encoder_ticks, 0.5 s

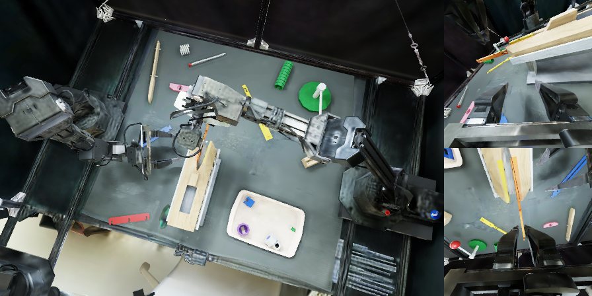R joints -6 42 -50 -2 97 -87, 62 73 168, 5 0 -100, 14 99 1, 11. L joints -42 21 71 118 77 -159, -22 155 67, 33 -92 -23, -90 -23 -37, 61. Camera -204 -40 936, 24 7 -97, 26 -97 0
1985,2522,1481,2021,3148,1058,11,1572,2285,2859,3392,2922,234,61

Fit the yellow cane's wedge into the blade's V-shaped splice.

1950,2467,1569,2027,3119,1279,18,1572,2285,2859,3392,2922,234,61
